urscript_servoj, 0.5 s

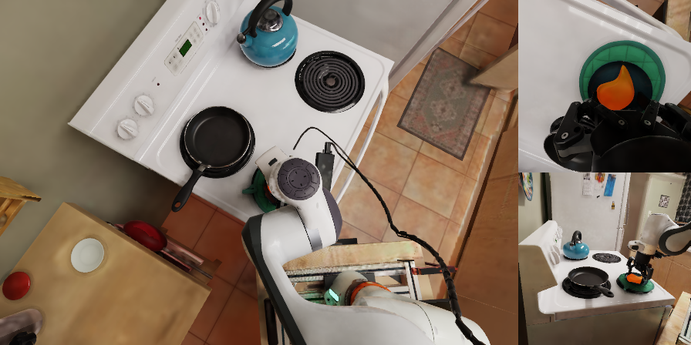R joints -15 -28 55 -157 26 144 -63, 345 218 32, 13 -3 -99, -97 20 -14, 89. Camera 225 300 749, 22 -2 -97, -6 -100 1
servoj([-0.2646, -0.4872, 0.9514, -2.7315, 0.4606, 2.5089, -1.0975])
rq_move(1)

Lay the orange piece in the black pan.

servoj([-0.2629, -0.4940, 0.9480, -2.7253, 0.4583, 2.4968, -1.0926])
rq_move(0)
